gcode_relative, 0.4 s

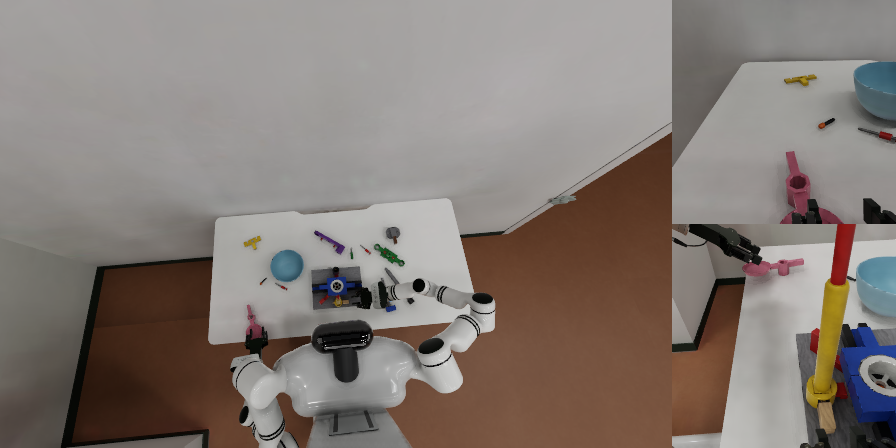R 222 -74 88, 1 71 -70, 100 -1 0, 22. L 134 350 73, 83 10 -56, 9 -100 -4, 42. Camera 74 11 1396, 36 -2 -93, -10 -100 -1

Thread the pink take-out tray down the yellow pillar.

T1 G91 G1 X0.0 Y0.0 Z0.0 A0.0 B0.0 C0.0 S21.8
T2 G91 G1 X-6.0 Y12.4 Z-0.4 A-1.0 B-2.2 C4.6 S43.5
